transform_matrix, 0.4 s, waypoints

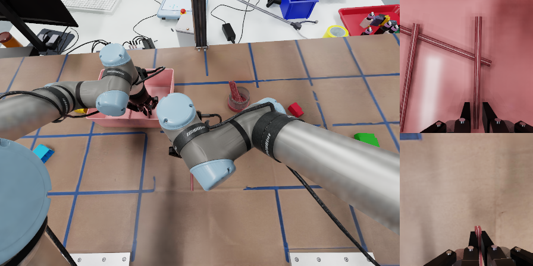R 412 43 79, 0 -1 -100, 1 -100 1, 6. L 640 237 17, 0 0 -100, 15 -99 0, 15. Camera 221 -17 704, 41 4 -91, -2 -100 -5
right matrix: 1.000 0.008 -0.003 0.412 0.008 -1.000 -0.005 0.043 -0.003 0.005 -1.000 0.079; gripper: 0.006
left matrix: 0.989 0.149 0.000 0.640 0.149 -0.989 0.000 0.237 0.000 0.000 -1.000 0.017; gripper: 0.015

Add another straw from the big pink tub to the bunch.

right matrix: 1.000 0.008 -0.001 0.413 0.008 -1.000 -0.004 0.041 -0.001 0.004 -1.000 0.078; gripper: 0.004
left matrix: 0.989 0.148 0.001 0.640 0.148 -0.989 0.000 0.237 0.001 0.001 -1.000 0.017
